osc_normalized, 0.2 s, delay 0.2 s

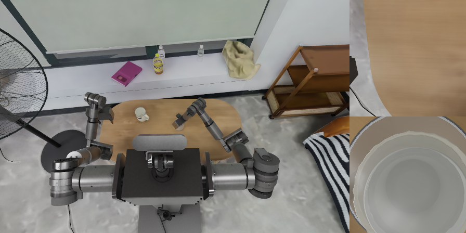R 465 -84 62, 24 20 -95, 63 -77 0, 65. L 456 430 104, 1 1 -100, 3 -100 -1, 80. Camera -159 -40 1227, 50 -1 -86, -1 -100 0

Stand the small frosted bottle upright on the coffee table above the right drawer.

[0.003, -0.001, 0.001, 0.000, 0.000, 0.000, -1.00, 0.000, 0.000, 0.000, 0.000, 0.000, 0.000, -1.00]
